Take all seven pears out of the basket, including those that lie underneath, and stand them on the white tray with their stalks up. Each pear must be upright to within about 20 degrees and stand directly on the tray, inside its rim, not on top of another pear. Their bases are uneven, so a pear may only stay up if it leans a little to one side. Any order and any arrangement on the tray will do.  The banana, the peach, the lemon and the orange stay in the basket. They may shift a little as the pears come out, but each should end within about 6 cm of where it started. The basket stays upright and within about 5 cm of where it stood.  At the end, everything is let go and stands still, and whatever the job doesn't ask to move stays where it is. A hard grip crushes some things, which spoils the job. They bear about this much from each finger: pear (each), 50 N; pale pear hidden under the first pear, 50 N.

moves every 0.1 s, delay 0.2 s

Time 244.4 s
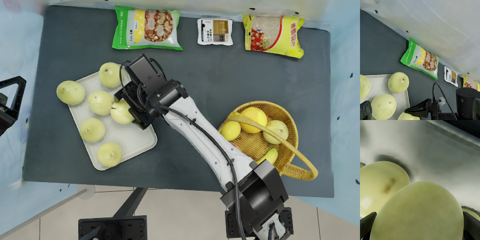C584 R464659271436576490558539428076 L428596272523553582578440517092

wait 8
R502503501501500499500
R503505501502500499500
R504508502503500498500
R506511502504500498500
R506511502504500497500
R507514502504500497500
R506513502505500497500
R506513502505499497500
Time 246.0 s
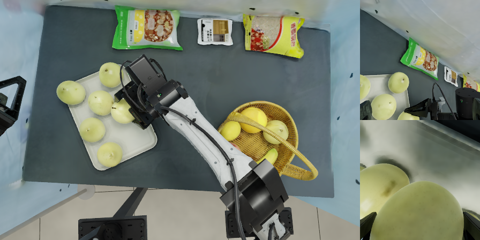C584 R464660272436576491557540428076 L428596272523553582578440517092

R507514501504499497500
R506513502504499498500
R506514502504499498500
R507516501503499498500
R506516502503500498500
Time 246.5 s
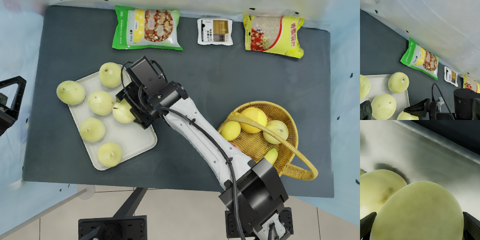C584 R465663272437577492558541429076 L428596272523553582578440517092

R506516502503500498500
R506517502503500498500
R507519502502500498500
R507519502502500498500
R507517502502500497500
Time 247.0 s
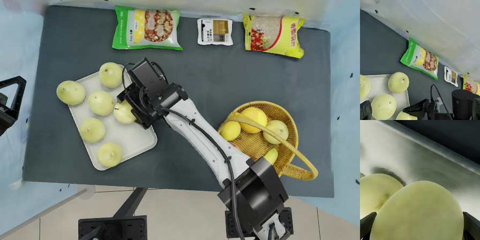C584 R465665272436577493558542430076 L428596272523553582578440517092

R507514502502500498500
R507512502502500498500
R506511502502500498500
R507511501502500498500
R506509501
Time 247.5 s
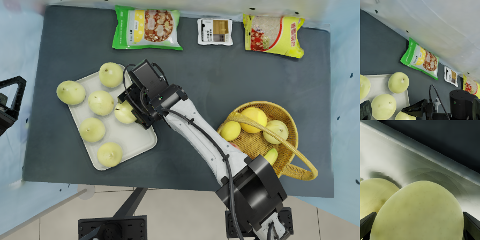C584 R465667272437577493558542430076 L428596272523553582578440517092

R505505502
R500500500500500500500
hold
hold
hold
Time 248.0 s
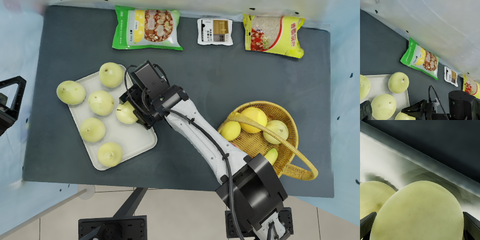C584 R466668272436577493558542430076 L428596272523553582578440517092

R500500500500500500515
R500500500500500500515
R501501500500500499510
R502501499
R502501499
R502501498
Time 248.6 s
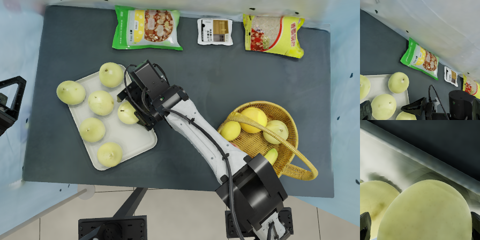C584 R465667273436576494558543431089 L428596272523553582578440517092

R507494498
R512487498
R515482499
R516477499
R515472499501501500500
R513468499
R514469500502501500500
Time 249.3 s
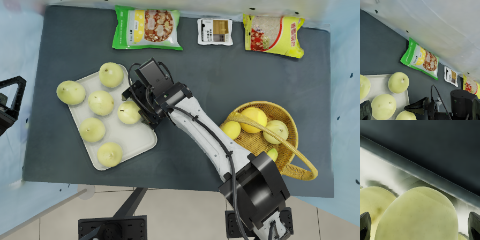C584 R470667274438578493558541430089 L428596272523553582578440517092

R516473501
R520476504501502498500
R523474508501503498500
R529469513502504497500
R533464518504504496500
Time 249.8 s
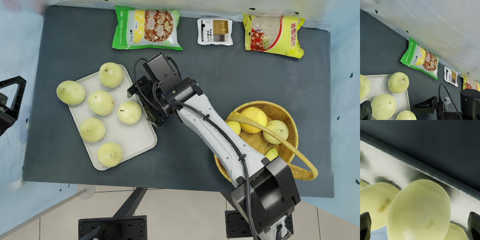C584 R477663276440579495557539428089 L428596272523553582578440517092

R536462521505505495500
R539463520505505494500
R536467515504505494500
R538470513503504494500
R539470512503505493500
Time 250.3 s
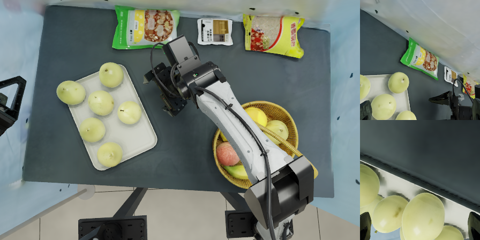C584 R490657286445584502554537425089 L428596272523553582578440517092

R541469513503505493500
R532472508503504494500
R532472507503503494500
R534472507503504494500
R540470511504505493500
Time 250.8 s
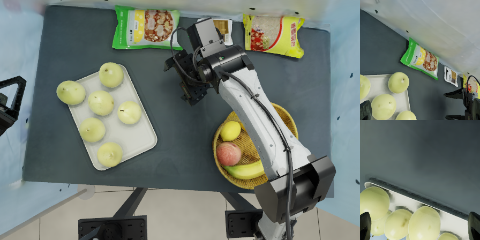C584 R503654292452587506552534422089 L428596272523553582578440517092

R533473509503504494500
R535474506503504494500
R536476504502504493500
R540478503501504492500
R546476502501505492500
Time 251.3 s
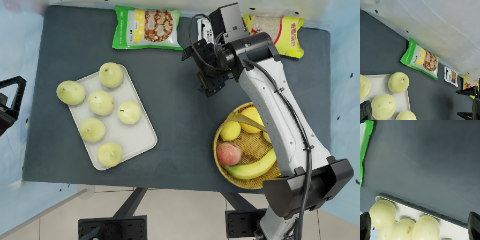C584 R517648298459590512549533419089 L428596272523553582578440517092

R548478498501506491500
R540483492499504492500
R539481485499504491500
R539479480499504491500
R534478480500503492500
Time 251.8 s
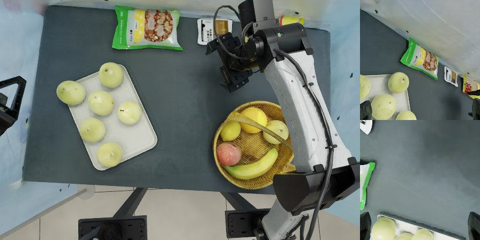C584 R533646300468594514546528415089 L428596272523553582578440517092

R536483473498504492500
R537488468496504491500
R535492465495505490500
R534492463496505490500
R534493460496505490500
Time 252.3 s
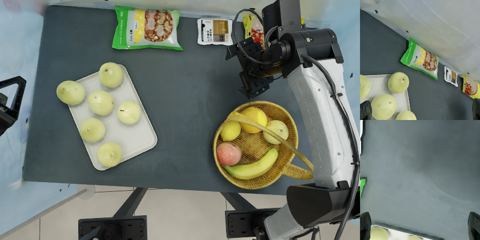C584 R546644294477596513543522413089 L428596272523553582578440517092

R534494457496505489500
R527493469498504491500
R526495469498504491500
R528498467498505491500
R532502461497506490500
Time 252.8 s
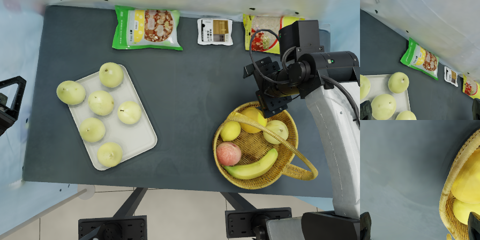C584 R556644282487599509540514409089 L428596272523553582578440517092

R526497473499505492500
R525497475500504492500
R526500473500504491500
R526502470499504491500
R526500472500504491500
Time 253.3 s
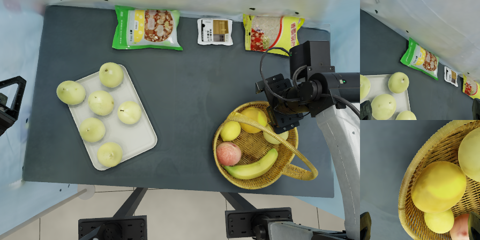C584 R566647270496600504535505406089 L428596272523553582578440517092

R523499478501503492500
R520500478500503492500
R515498485500502494500
R512498487501502495500
R511499488501502495500
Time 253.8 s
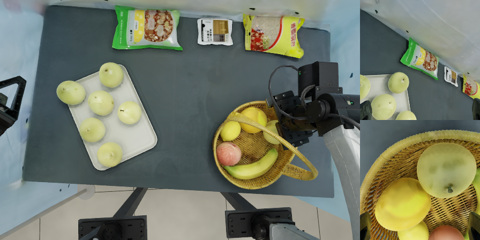C584 R573650262503600502531501405089 L428596272523553582578440517092

R511500486500502495500
R510499488500501495500
R509500490501501496500
R509501491501501496500
R508501492501501496500
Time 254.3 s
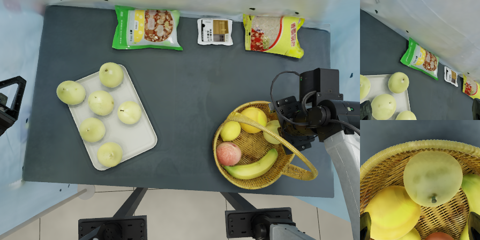C584 R575652259506600501530499405089 L428596272523553582578440517092

R508501493501501497500
R506499493501501497500
R505497494501501497500
R504495494501500497500
R504495495501500497500
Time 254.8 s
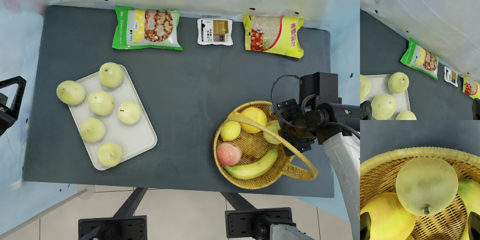C584 R577654258507600500529498404089 L428596272523553582578440517092

R503495494
R503495494
R502495495
R502497496
R501500497
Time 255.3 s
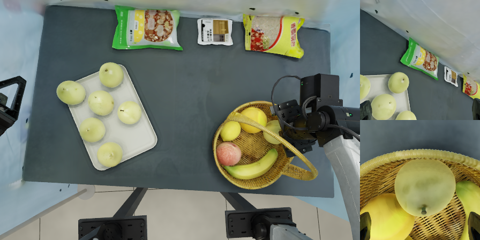C584 R578652258509600502529500404089 L428596272523553582578440517092

R500501497
R499501497
R499500498
R499500498
hold
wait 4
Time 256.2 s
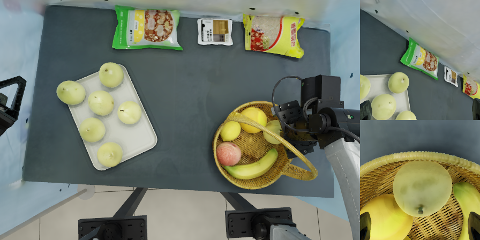C584 R578653257509600501529499404089 L428596272523553582578440517092

hold
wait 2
R503510500501500501496
R507519499
R506519500
R506519505
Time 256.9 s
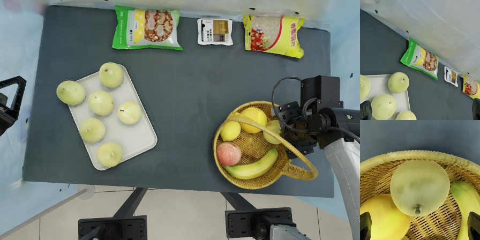C584 R578655255509600499529496404087 L428596272523553582578440517092

R504518510504499500500
R504520509504499500500
R504519509503499500500
R504518509
R504517509
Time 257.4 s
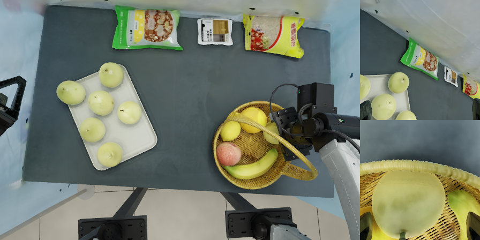C584 R580660254509600500528497404087 L428596272523553582578440517092

R504518508
R504519507
R503519506
R503516505
R503513506
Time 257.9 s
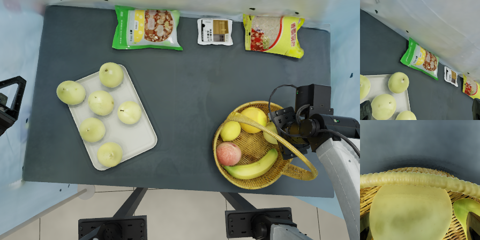C584 R580664255509600501528498404087 L428596272523553582578440517092

R503510506
R502510505
R502509504
R502510504
R502508503
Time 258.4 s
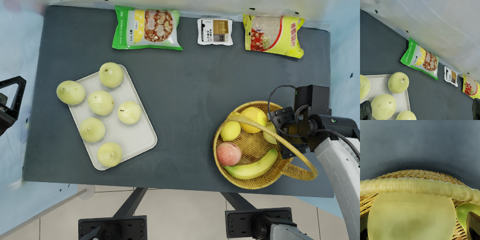C584 R581665256509600501529499404086 L428596272523553582578440517092

R501505502
R500501502
hold
R499500501500500501495
R499500501500500501495
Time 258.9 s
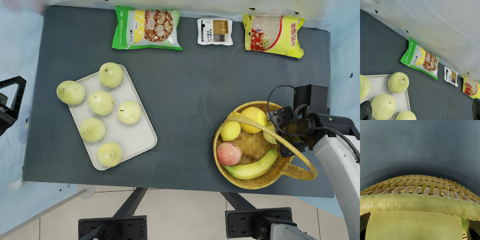C584 R581667256509600501529499404086 L428596272523553582578440517092

R499500500500500501489
R499500500500500501489
R499499500500500501489
R499500499500501501489
R499499499500501501495
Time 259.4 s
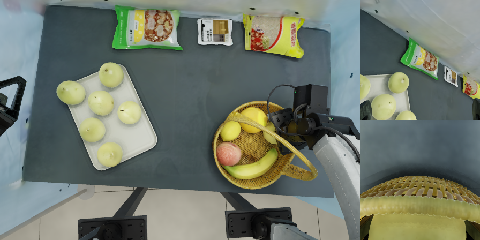C584 R581667257509600502529499404074 L428596272523553582578440517092

R499499499500500500495
R499499499500500500495
R499500499500500500505
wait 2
R498493496499500501500
R496488493498499502500
R495482491498499503500
R494477488497498503500
R495471491499498502500
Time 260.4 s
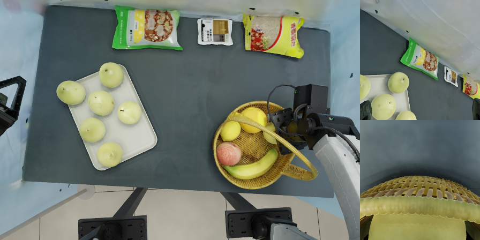C584 R580667254507600499529497404074 L428596272523553582578440517092

R496466497501497502500
R496465500502497502500
R496466500502496502500
R496467500501496502500
R497466500501496501500
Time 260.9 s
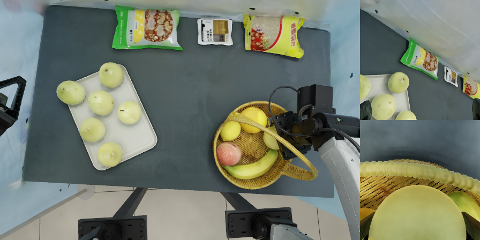C584 R579660252504600496531495405074 L428596272523553582578440517092

R497465502502495501500
R497466502502495501500
R496465503502495502500
R496463505502494502500
R494462509502494502500
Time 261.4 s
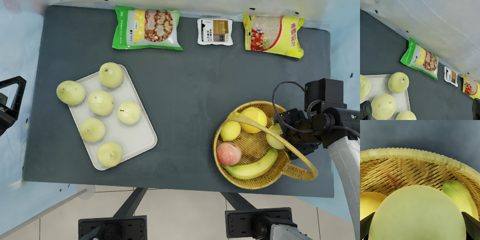C584 R578652254503600496535495406074 L428596272523553582578440517092

R493462511502493502500
R489465516501492503500
R486468521500491504500
R480474527500489505500
R474476530501488506500
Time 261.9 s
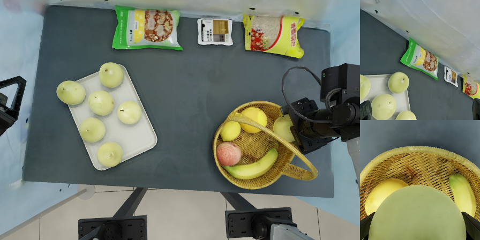C584 R578641261501600500540500408074 L428596272523553582578440517092

R477482523501490505500
R474485522501491505500
R471487524501492504500
R466487530502491504500
R472490522502493503500
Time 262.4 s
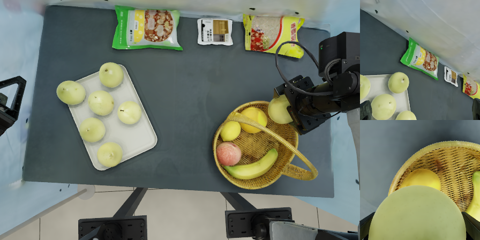C584 R570636272496600502549504413074 L428596272523553582578440517092

R471492518502495503500
R468492518502496503500
R461491525504495504500
R466492521504496504500
R464493516503497503500
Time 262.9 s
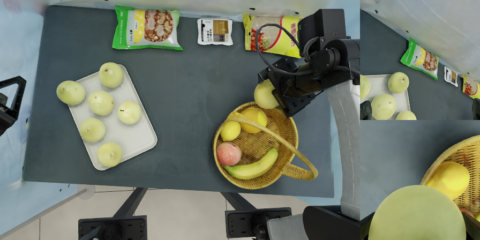C584 R558635283492600505557508418074 L428596272523553582578440517092

R462492515503498503500
R456492518503498503500
R451494514503497503500
R450497509502497503500
R453497505501498503500
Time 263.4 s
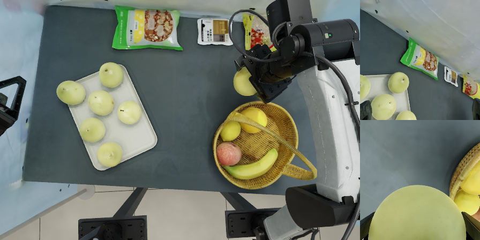C584 R543635290490599507561512422074 L428596272523553582578440517092

R453498502501498503500
R452499499501498503500
R456500496501498503500
R455501492501496503500
R455502489501496503500
